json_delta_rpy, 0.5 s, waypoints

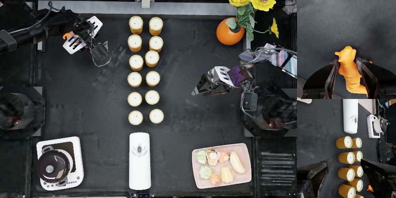R 57 -173 180, -43 64 -64, 1 71 70, 54. L 262 214 26, 0 -1 -100, -71 70 -1, 28. Camera -9 6 856, 7 -3 -100, 0 -100 3

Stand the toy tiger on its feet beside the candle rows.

{"right": {"position": {"x": 0.2, "y": -0.7, "z": -0.3}, "rotation": {"roll": 0.2, "pitch": 0.0, "yaw": 0.3}, "grip": 1.00}, "left": {"position": {"x": -17.7, "y": -17.1, "z": 63.7}, "rotation": {"roll": -6.5, "pitch": -3.4, "yaw": -7.4}, "grip": 0.00}}
